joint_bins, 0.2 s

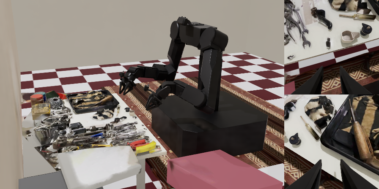R joints -4 21 8 -103 -27 18 59, 422 -189 79, 61 36 -70, 50 -86 0, 34. L joints 27 -30 -80 117 30 64 -50, 347 77 66, 64 -19 -74, -28 -96 1, 29. Camera 994 1746 803, -32 -88 -34, -94 34 0

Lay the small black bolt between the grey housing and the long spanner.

done
